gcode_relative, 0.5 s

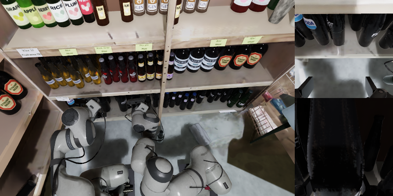R 557 101 145, 89 4 -45, 5 -100 1, 77. L 347 342 333, 46 1 -89, 0 -100 -1, 88. Camera -94 37 1191, 53 -2 -85, -8 -100 -2

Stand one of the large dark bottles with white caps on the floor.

T1 G91 G1 X0.0 Y-0.3 Z0.2 A0.4 B-0.1 C0.0 S36.6
